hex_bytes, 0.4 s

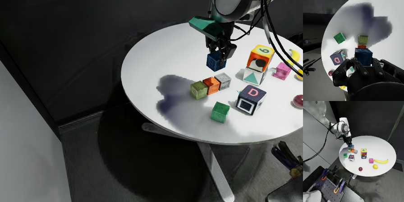R 222 467 656, 2 100 -1, -46 2 89, 49. Camera 649, -5 72 69, 100 7 0

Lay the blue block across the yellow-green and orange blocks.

86681C9927FF7FE83BE92
